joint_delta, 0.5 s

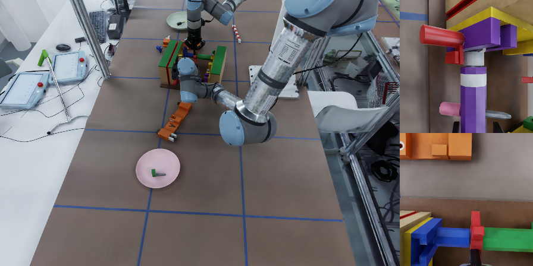R joints 35 -54 96 -94 113 -198, 461 -137 96, 0 0 -100, -99 17 0, 1. L joints -36 -126 -74 -152 -130 -77, 446 63 67, -10 -60 -80, -13 -79 60, 46. Camera 377 1112 1026, 3 -58 -82, -100 -4 0

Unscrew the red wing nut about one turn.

R500500500500500500499 L533456365962615654501
